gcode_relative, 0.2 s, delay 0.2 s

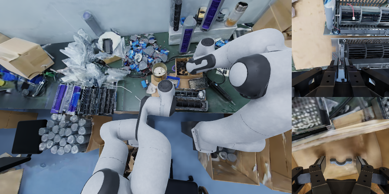R 503 -204 31, 0 0 -100, -96 29 0, 55. L 206 9 122, -3 -7 -100, -8 -99 7, 10. Camera 47 31 939, 22 18 -96, 4 -98 -17

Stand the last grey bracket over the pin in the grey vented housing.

T1 G91 G1 X-0.6 Y0.1 Z-1.1 A0.0 B0.0 C0.0 S54.4
T2 G91 G1 X0.0 Y0.0 Z0.0 A0.0 B0.0 C0.0 S10.5
